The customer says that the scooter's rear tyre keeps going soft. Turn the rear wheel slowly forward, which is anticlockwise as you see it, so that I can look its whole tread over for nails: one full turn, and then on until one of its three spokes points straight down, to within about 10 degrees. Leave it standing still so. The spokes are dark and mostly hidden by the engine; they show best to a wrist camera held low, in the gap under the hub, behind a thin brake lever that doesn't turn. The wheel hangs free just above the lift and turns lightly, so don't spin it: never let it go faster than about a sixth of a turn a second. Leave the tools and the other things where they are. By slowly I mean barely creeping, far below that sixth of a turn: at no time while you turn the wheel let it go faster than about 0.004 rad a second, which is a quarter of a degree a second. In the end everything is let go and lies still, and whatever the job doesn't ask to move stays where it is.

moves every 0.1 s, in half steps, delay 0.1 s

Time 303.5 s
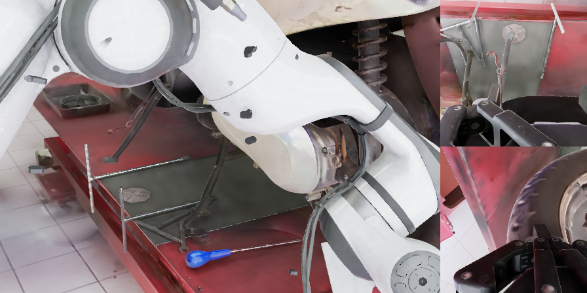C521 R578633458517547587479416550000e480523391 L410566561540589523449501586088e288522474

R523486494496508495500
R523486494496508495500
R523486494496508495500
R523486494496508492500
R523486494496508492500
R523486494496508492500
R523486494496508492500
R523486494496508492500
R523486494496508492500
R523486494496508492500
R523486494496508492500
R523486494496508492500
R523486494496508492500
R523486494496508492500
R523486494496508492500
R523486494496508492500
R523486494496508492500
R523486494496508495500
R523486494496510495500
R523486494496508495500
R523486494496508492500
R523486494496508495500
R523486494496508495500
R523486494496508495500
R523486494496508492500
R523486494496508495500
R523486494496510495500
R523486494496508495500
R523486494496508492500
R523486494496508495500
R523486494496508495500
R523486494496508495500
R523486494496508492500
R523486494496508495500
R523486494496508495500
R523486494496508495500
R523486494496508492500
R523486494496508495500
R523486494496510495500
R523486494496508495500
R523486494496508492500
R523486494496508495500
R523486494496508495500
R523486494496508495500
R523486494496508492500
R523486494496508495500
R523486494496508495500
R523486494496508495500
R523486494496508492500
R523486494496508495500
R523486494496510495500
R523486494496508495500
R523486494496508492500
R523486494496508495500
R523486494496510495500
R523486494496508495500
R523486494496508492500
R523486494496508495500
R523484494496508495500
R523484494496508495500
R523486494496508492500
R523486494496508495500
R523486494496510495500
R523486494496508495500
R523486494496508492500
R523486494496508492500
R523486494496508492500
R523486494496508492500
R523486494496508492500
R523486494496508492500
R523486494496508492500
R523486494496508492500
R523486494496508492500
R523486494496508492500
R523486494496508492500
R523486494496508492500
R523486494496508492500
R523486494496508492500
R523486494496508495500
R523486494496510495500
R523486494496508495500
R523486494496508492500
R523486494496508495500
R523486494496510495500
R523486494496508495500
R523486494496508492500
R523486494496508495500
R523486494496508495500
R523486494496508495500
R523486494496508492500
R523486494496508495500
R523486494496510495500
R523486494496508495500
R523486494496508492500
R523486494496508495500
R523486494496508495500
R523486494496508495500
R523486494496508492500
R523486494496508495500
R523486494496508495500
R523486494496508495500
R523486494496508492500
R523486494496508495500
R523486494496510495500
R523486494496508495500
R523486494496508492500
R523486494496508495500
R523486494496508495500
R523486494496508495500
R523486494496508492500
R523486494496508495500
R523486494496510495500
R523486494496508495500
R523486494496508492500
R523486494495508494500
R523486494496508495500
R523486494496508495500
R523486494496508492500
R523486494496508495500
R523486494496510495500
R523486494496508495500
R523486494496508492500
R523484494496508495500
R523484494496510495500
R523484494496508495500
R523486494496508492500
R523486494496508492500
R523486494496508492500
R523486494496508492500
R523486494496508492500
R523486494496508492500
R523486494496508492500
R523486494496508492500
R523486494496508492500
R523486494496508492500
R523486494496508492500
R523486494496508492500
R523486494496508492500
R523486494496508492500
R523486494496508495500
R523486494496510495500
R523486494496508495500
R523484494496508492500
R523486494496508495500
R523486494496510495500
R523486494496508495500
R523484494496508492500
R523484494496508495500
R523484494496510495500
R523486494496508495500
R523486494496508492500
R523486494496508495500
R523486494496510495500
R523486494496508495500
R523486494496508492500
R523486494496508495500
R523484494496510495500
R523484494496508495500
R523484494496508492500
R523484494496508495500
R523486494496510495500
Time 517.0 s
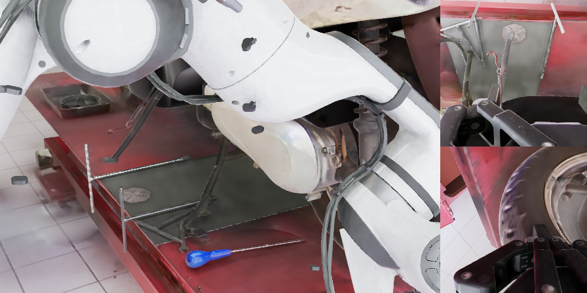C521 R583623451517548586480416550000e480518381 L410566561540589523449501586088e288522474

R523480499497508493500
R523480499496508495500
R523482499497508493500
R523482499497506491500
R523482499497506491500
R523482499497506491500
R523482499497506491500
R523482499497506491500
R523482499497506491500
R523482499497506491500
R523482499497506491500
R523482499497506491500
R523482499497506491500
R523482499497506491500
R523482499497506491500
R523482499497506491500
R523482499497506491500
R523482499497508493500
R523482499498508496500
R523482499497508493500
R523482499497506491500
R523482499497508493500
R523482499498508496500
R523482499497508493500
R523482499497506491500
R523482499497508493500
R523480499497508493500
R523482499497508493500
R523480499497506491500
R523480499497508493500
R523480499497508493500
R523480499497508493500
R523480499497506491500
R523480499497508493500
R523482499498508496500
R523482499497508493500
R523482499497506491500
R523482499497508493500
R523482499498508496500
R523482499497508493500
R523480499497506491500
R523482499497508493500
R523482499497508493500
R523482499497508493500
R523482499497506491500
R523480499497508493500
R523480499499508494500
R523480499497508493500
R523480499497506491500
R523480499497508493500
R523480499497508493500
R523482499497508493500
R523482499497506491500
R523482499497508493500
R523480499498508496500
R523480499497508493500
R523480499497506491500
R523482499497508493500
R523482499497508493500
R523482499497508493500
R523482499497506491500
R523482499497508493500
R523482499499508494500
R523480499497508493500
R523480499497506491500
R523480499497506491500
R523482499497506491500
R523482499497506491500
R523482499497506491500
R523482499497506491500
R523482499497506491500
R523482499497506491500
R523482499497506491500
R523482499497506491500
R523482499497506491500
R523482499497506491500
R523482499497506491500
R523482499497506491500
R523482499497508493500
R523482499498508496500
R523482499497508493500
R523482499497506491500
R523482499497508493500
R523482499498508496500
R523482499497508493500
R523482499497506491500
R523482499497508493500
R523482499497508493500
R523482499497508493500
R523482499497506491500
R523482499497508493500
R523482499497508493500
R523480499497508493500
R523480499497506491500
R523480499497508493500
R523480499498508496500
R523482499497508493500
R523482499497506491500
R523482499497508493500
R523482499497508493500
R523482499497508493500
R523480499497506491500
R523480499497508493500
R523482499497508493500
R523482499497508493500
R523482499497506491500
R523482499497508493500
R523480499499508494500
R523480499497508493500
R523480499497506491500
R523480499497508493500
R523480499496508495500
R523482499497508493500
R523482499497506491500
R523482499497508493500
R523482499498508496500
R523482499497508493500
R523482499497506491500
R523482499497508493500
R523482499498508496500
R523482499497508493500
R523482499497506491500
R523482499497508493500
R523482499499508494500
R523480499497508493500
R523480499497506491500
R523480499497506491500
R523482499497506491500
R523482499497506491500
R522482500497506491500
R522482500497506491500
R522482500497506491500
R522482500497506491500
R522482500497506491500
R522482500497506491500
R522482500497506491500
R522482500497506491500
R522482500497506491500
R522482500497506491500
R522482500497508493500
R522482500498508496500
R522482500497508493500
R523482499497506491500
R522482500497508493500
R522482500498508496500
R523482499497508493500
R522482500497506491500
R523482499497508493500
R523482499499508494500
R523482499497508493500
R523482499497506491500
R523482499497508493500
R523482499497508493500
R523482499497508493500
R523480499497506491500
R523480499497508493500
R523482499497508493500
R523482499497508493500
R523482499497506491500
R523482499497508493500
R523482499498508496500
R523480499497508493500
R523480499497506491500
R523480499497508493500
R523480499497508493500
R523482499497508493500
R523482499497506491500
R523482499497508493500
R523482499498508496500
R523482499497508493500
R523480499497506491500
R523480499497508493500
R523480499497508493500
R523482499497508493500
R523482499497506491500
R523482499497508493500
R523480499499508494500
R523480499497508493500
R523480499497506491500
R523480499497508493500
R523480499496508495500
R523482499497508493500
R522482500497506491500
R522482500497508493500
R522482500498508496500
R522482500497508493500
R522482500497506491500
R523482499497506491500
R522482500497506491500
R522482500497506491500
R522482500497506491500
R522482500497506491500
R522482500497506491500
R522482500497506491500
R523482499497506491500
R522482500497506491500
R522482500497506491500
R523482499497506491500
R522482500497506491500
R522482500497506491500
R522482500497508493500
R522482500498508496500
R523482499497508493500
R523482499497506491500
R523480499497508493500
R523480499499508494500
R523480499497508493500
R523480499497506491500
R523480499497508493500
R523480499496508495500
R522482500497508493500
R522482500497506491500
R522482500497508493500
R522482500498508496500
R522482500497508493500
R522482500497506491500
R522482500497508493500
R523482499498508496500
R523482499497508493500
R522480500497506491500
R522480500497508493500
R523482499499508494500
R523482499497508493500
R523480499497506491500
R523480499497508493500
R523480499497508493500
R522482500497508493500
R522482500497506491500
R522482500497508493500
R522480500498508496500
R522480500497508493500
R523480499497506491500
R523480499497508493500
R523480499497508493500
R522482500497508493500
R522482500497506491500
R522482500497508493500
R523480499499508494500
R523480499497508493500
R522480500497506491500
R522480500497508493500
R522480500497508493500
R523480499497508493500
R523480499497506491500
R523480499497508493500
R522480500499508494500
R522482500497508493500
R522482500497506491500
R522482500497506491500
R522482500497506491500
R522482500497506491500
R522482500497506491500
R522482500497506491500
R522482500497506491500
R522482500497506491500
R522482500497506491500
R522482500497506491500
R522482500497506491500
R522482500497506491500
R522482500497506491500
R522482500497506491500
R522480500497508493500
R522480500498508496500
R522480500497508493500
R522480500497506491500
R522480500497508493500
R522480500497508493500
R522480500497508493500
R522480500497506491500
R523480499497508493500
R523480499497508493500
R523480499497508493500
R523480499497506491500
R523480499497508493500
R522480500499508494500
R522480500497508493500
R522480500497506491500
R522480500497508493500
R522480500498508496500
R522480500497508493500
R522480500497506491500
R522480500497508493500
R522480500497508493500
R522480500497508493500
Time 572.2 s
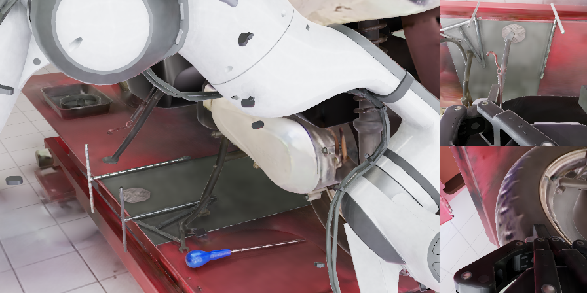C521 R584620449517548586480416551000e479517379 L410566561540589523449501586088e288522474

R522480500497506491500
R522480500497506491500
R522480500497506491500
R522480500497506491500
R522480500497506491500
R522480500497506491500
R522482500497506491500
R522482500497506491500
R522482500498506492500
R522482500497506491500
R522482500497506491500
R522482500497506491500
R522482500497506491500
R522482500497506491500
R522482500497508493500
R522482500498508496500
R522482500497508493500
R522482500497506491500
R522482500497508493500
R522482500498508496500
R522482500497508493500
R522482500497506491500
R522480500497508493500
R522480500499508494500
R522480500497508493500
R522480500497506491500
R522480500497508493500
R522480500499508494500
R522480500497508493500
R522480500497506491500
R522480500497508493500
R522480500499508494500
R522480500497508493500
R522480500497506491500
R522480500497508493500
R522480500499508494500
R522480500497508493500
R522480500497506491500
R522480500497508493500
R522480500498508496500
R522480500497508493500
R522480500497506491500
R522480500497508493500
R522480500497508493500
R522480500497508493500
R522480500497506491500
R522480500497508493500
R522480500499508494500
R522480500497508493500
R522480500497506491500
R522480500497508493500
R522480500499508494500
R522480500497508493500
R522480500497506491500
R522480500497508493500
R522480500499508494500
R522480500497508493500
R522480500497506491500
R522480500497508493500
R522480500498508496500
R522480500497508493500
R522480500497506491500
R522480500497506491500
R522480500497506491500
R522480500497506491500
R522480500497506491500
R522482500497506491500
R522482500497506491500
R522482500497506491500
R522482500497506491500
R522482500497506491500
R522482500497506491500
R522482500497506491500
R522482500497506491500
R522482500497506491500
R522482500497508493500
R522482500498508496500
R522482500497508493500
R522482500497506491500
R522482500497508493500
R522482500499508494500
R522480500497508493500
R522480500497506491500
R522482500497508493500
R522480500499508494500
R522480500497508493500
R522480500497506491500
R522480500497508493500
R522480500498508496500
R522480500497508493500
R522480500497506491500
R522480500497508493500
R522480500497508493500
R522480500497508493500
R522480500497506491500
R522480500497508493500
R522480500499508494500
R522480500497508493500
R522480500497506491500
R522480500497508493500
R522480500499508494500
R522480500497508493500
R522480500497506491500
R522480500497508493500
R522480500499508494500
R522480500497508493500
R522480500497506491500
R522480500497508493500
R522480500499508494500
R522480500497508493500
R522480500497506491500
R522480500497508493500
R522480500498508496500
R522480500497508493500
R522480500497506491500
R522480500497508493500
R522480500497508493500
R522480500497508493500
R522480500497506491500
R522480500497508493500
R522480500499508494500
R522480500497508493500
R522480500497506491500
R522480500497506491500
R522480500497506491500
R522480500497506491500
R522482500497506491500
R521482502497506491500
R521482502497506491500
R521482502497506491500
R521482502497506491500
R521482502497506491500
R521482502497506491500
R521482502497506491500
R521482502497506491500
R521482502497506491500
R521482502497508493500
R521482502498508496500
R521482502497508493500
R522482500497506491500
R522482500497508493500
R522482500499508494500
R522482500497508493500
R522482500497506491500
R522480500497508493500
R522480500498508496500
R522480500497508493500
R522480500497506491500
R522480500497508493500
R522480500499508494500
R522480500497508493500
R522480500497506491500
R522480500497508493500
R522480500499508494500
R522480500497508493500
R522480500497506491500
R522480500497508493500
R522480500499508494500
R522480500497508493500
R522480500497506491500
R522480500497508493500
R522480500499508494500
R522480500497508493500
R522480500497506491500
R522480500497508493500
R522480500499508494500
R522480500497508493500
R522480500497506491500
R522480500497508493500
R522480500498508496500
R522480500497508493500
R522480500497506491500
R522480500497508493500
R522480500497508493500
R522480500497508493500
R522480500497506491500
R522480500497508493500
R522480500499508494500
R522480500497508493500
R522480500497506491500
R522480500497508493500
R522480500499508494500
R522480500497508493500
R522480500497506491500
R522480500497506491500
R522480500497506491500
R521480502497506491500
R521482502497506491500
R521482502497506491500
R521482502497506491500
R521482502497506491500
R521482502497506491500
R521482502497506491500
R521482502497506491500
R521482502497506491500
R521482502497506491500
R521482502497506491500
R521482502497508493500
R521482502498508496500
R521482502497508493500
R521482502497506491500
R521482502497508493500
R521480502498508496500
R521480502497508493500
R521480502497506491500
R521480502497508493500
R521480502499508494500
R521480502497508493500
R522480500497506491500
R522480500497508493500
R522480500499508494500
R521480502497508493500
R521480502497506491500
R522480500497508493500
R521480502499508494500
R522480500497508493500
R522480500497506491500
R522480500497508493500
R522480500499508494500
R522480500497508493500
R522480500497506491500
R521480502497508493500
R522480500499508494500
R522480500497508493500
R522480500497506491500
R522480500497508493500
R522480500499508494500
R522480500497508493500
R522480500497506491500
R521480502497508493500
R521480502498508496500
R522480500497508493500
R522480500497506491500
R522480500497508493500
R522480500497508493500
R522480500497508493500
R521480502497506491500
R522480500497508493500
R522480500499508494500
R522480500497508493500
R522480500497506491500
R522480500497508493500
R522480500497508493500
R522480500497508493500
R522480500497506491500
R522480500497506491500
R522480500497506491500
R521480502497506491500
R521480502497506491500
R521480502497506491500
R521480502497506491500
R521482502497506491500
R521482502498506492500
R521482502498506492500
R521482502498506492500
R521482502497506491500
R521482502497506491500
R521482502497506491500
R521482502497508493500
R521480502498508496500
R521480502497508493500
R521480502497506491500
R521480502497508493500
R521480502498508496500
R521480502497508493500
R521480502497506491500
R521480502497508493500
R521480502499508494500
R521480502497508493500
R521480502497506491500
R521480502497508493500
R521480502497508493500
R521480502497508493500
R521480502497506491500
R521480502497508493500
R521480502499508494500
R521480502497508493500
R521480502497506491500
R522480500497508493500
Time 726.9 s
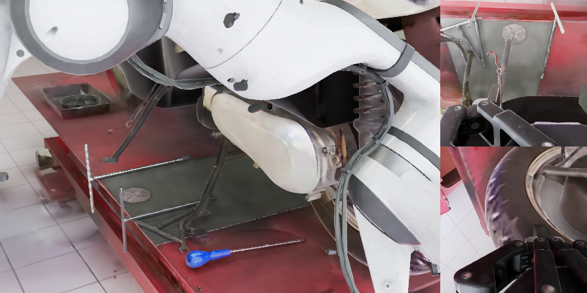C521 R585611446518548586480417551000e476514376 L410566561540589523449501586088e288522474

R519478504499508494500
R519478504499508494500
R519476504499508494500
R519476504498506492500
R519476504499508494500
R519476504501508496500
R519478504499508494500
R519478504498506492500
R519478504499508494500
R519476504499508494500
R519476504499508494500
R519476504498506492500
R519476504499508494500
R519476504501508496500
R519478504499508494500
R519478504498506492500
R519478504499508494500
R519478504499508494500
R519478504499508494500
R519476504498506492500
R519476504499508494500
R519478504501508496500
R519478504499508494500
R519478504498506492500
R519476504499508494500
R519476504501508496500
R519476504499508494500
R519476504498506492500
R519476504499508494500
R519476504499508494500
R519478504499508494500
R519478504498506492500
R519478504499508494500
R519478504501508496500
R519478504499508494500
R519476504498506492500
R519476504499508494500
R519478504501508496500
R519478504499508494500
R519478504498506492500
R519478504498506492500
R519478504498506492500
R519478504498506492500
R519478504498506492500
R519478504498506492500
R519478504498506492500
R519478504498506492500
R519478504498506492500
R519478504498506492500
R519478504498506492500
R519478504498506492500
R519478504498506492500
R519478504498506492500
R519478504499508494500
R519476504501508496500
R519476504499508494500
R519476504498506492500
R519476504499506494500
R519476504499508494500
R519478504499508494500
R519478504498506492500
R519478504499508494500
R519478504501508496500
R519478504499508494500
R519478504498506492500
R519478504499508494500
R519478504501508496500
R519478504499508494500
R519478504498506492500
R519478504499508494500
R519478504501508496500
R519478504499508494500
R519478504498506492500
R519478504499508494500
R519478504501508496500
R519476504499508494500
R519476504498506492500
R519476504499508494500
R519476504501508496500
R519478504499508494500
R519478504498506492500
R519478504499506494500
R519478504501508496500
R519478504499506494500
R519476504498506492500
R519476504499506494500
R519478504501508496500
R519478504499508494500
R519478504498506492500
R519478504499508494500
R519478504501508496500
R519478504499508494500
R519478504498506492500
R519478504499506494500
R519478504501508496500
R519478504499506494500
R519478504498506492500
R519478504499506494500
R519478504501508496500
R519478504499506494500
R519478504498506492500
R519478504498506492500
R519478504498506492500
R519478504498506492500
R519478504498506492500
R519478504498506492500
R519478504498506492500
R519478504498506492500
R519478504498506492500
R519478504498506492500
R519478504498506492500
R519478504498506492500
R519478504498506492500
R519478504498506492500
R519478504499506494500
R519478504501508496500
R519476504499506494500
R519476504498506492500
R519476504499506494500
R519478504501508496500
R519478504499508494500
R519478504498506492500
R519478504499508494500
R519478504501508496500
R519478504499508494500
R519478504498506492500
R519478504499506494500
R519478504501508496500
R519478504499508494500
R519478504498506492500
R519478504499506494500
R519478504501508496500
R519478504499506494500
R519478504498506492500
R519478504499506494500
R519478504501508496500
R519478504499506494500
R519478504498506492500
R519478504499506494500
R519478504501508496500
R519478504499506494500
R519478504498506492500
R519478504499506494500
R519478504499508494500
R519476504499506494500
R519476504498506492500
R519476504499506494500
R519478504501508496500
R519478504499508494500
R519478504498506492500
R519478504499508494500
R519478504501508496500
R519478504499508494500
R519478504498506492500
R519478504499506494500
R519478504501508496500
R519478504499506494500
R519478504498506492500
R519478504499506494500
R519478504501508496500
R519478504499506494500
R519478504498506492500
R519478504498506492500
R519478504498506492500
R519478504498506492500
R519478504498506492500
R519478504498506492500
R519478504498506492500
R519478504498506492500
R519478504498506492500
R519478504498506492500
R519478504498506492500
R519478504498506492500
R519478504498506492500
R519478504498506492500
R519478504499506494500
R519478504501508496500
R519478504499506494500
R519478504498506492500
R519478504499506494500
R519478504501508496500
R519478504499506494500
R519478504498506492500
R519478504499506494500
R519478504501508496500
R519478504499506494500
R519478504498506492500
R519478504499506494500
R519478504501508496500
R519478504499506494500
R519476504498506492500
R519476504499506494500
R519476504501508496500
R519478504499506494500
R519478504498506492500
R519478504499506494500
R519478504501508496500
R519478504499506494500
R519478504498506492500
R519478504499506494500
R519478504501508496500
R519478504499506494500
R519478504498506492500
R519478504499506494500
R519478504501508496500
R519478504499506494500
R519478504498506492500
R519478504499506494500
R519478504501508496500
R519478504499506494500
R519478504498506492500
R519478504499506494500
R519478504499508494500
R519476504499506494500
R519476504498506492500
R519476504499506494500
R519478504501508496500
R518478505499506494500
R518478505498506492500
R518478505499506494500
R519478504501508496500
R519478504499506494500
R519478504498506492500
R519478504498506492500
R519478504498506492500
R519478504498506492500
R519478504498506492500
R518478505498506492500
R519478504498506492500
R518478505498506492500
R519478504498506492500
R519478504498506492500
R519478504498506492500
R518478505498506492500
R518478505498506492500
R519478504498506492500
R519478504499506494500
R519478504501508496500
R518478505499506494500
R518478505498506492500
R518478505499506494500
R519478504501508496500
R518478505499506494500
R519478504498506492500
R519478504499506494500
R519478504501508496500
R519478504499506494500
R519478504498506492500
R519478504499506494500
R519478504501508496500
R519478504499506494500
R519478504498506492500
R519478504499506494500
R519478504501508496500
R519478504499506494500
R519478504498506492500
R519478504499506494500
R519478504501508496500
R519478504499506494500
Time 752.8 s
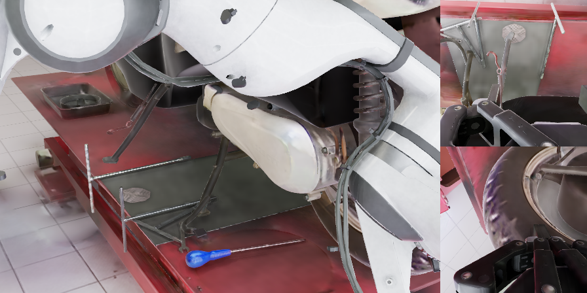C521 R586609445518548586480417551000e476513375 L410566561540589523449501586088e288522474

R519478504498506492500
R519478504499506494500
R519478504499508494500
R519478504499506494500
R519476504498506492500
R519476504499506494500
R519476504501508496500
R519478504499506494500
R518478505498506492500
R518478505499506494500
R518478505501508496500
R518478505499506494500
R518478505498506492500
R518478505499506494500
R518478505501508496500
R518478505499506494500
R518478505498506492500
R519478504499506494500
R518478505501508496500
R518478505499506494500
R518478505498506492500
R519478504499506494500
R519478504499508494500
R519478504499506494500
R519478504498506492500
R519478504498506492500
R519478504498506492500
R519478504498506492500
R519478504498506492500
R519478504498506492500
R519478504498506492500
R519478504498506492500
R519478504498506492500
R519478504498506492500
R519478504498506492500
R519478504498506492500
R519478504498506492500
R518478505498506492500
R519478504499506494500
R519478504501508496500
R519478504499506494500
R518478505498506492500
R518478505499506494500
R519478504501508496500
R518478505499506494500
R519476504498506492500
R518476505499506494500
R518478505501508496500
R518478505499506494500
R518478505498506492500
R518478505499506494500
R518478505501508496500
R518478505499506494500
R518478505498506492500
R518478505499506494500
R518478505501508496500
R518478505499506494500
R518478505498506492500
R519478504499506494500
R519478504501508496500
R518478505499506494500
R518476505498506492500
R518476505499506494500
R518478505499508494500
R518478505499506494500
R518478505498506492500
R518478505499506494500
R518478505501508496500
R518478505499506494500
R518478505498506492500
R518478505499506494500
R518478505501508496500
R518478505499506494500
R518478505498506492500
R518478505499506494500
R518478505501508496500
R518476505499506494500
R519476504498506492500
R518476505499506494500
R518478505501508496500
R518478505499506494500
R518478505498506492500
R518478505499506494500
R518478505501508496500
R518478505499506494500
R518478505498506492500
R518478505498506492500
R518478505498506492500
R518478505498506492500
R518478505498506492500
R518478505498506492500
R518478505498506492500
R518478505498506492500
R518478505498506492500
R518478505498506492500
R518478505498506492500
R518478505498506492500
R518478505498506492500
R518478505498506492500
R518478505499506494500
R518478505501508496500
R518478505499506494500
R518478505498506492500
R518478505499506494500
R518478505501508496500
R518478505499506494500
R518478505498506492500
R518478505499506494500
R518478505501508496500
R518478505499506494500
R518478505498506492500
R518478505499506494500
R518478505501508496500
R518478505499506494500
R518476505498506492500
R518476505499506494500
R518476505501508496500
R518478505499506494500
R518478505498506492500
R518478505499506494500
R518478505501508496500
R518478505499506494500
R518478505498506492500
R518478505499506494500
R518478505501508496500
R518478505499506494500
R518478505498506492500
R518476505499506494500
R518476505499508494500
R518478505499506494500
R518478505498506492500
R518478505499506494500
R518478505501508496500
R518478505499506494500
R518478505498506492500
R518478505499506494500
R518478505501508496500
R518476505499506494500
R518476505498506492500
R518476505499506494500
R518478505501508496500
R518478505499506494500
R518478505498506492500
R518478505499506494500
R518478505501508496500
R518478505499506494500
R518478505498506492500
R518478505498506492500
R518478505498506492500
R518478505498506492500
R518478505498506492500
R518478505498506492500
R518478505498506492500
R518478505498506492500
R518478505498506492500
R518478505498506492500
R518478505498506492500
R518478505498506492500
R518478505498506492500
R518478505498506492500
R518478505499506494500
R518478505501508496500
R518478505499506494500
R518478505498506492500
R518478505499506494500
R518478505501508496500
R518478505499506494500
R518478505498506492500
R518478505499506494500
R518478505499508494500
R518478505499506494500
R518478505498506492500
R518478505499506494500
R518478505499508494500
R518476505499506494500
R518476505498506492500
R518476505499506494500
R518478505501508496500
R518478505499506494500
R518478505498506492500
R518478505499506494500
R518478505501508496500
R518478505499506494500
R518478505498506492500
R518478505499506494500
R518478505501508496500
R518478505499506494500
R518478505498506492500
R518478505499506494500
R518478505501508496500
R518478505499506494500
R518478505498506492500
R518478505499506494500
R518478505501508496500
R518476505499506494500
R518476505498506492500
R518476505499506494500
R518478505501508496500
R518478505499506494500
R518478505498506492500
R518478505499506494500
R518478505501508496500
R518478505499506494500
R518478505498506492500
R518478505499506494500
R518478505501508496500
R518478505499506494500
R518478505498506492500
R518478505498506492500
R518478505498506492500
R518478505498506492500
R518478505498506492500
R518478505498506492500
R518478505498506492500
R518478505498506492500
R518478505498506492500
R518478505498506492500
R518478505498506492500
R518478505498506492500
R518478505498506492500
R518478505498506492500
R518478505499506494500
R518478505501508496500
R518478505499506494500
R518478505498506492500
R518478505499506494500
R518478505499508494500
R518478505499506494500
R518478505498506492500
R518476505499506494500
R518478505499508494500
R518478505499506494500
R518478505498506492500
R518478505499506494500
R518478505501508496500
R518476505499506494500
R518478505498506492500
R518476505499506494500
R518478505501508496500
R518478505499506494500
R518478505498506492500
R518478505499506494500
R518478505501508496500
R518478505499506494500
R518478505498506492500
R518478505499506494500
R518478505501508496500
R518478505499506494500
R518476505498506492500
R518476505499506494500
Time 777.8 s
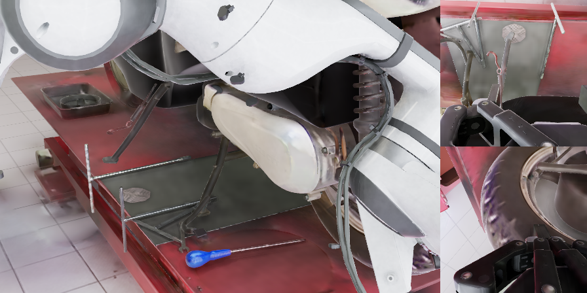C521 R586608445518548586480417551000e475513375 L410566561540589523449501586088e288522474

R518476505499508494500
R518478505499506494500
R518478505498506492500
R518478505499506494500
R518478505501508496500
R518478505499506494500
R518478505498506492500
R518478505499506494500
R518478505501508496500
R518478505499506494500
R518478505498506492500
R518478505499506494500
R518478505501508496500
R518478505499506494500
R518478505498506492500
R518478505499506494500
R518476505501508496500
R518476505499506494500
R518476505498506492500
R518476505498506492500
R518478505498506492500
R518478505498506492500
R518478505498506492500
R518478505498506492500
R518478505498506492500
R518478505498506492500
R518478505498506492500
R518478505498506492500
R518478505498506492500
R518478505498506492500
R518478505498506492500
R518478505498506492500
R518478505499506494500
R518478505501508496500
R518478505499506494500
R518478505498506492500
R518478505499506494500
R518478505501508496500
R518478505499506494500
R518478505498506492500
R518478505499506494500
R518478505501508496500
R518478505499506494500
R518478505498506492500
R518478505499506494500
R518478505501508496500
R518478505499506494500
R518478505498506492500
R518478505499506494500
R518478505501508496500
R518478505499506494500
R518478505498506492500
R518478505499506494500
R518478505499508494500
R518476505499506494500
R518476505498506492500
R518476505499506494500
R518478505501508496500
R518478505499506494500
R518478505498506492500
R518478505499506494500
R518478505501508496500
R518478505499506494500
R518478505498506492500
R518478505499506494500
R518478505501508496500
R518478505499506494500
R518478505498506492500
R518478505499506494500
R518478505501508496500
R518478505499506494500
R518478505498506492500
R518478505499506494500
R518478505501508496500
R518478505499506494500
R518478505498506492500
R518478505499506494500
R518478505499508494500
R518478505499506494500
R518478505498506492500
R518476505498506492500
R518478505498506492500
R518478505498506492500
R518478505498506492500
R518478505498506492500
R518478505498506492500
R518478505498506492500
R518478505498506492500
R518478505498506492500
R518478505498506492500
R518478505498506492500
R518478505498506492500
R518478505498506492500
R518478505499506494500
R518478505501508496500
R518478505499506494500
R518478505498506492500
R518478505499506494500
R518478505501508496500
R518478505499506494500
R518478505498506492500
R518478505499506494500
R518478505499508494500
R518478505499506494500
R518476505498506492500
R518476505499506494500
R518476505499508494500
R518478505499506494500
R518478505498506492500
R518478505499506494500
R518478505501508496500
R518478505499506494500
R518478505498506492500
R518478505499506494500
R518478505501508496500
R518478505499506494500
R518478505498506492500
R518478505499506494500
R518478505501508496500
R518478505499506494500
R518478505498506492500
R518478505499506494500
R518478505501508496500
R518478505499506494500
R518478505498506492500
R518478505499506494500
R518478505501508496500
R518476505499506494500
R518476505498506492500
R518476505499506494500
R518478505501508496500
R518478505499506494500
R518478505498506492500
R518478505499506494500
R518478505501508496500
R518478505499506494500
R518478505498506492500
R518478505499506494500
R518478505501508496500
R518478505499506494500
R518478505498506492500
R518478505498506492500
R518478505498506492500
R518478505498506492500
R518478505498506492500
R518478505498506492500
R518478505498506492500
R518478505498506492500
R518478505498506492500
R518478505498506492500
R518478505498506492500
R518478505498506492500
R518478505498506492500
R518478505498506492500
R518478505499506494500
R518478505501508496500
R518478505499506494500
R518478505498506492500
R518478505500506493500
R518478505499508494500
R518478505500506493500
R518476505498506492500
R518476505500506493500
R518478505499508494500
R518478505499506494500
R518478505498506492500
R518476505499506494500
R518476505501508496500
R518476505499506494500
R518478505498506492500
R518478505500506493500
R518478505501508496500
R518478505500506493500
R518478505498506492500
R518478505500506493500
R518478505499508494500
R518478505500506493500
R518478505498506492500
R518478505500506493500
R518478505499508494500
R518476505500506493500
R518476505498506492500
R518476505499506494500
R518476505499508494500
R518478505499506494500
R518478505498506492500
R518478505499506494500
R518478505501508496500
R518478505499506494500
R518478505498506492500
R518478505499506494500
R518478505501508496500
R518478505499506494500
R518478505498506492500
R518478505499506494500
R518478505501508496500
R518478505499506494500
R518478505498506492500
R518478505500506493500
R518476505501508496500
R518476505500506493500
R518476505498506492500
R518476505498506492500
R518476505498506492500
R518478505498506492500
R518478505498506492500
R518478505500506493500
R518478505500506493500
R518478505500506493500
R518478505500506493500
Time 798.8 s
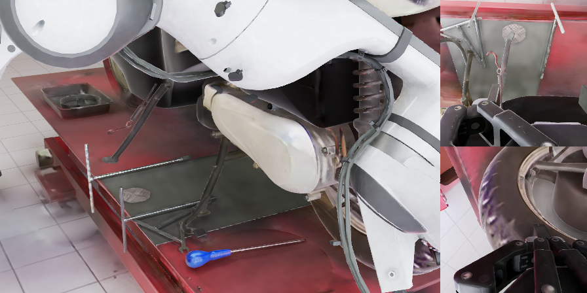C521 R586606445518548586480417551000e475512374 L410566561540589523449501586088e288522474

R518478505500506493500
R518478505500506493500
R518478505500506493500
R518478505500506493500
R518478505500506493500
R518478505499506494500
R518478505501508496500
R518478505499506494500
R518478505500506493500
R518478505499506494500
R518478505501508496500
R518478505499506494500
R518478505498506492500
R518478505499506494500
R518478505501508496500
R518478505499506494500
R518478505498506492500
R518478505499506494500
R518478505501508496500
R518478505499506494500
R518478505498506492500
R518478505500506493500
R518478505501508496500
R518478505500506493500
R518478505498506492500
R518478505500506493500
R518478505501508496500
R518478505500506493500
R518478505498506492500
R518478505500506493500
R518478505501508496500
R518476505500506493500
R518476505498506492500
R518476505498506492500
R518476505498506492500
R518478505498506492500
R518478505498506492500
R518478505500506493500
R517478507500506493500
R517478507500506493500
R518478505500506493500
R518478505500506493500
R518478505500506493500
R518478505500506493500
R517478507500506493500
R518478505500506493500
R497490486500506493500
R479502467499506494500
R472506459499506494500
R467506463500504493500
R458502476500502493500
R453526502
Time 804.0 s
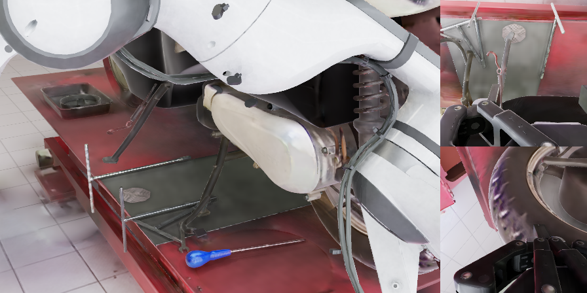C521 R587608439520549585481417552000e475512373 L410566561540589523449501586088e288522474

R448550520
R448564527
R451578537
R452584545
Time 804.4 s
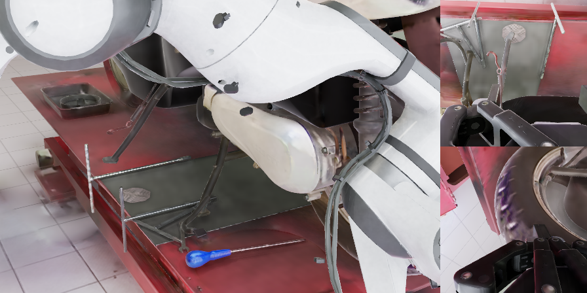C521 R584614440521548585480416551000e475512373 L410566561540589523449501586088e288522474

R457580546
R454578553
R452574559
R453566558
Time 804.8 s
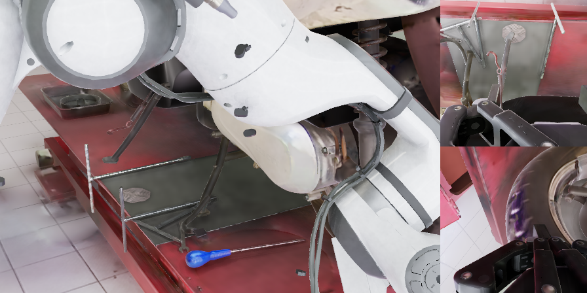C521 R579626448521547586480416551000e479517376 L410566561540589523449501586088e288522474

R452562564
R454556568
R456550565
R466536550495500497500
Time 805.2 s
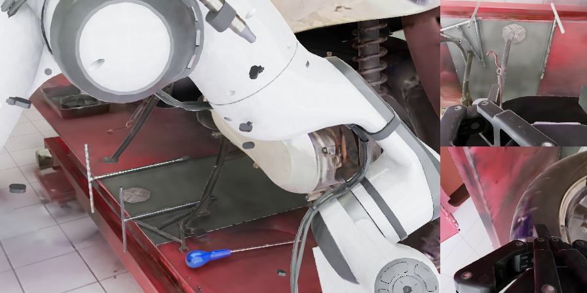C521 R575634456521547586481416551000e482520379 L410566561540589523449501586088e288522474

R471528543496500495500
R476520539496500495500
R475518536496500495500
R475518536495500494500
